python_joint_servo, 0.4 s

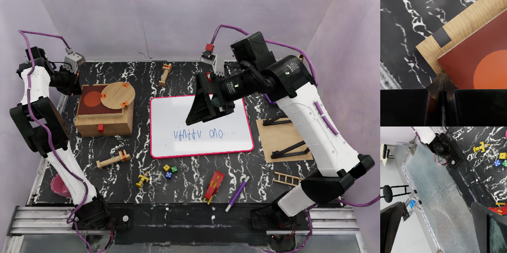R joints 37 89 114 -73 -45 21, 178 -12 389, -2 84 -54, 54 -44 -71, 91. L joints 25 124 110 -53 32 50, 475 450 122, 53 -35 -77, -53 -85 2, 0. Camera -168 12 930, 51 -1 -86, 0 -100 1
right.servo_j([0.639, 1.555, 1.994, -1.266, -0.783, 0.367])
right.gripper.move(0.091)
left.servo_j([0.432, 2.163, 1.926, -0.921, 0.557, 0.865])
left.gripper.move(0.000)

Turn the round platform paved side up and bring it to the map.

left.servo_j([0.343, 2.139, 1.885, -0.832, 0.511, 0.757])
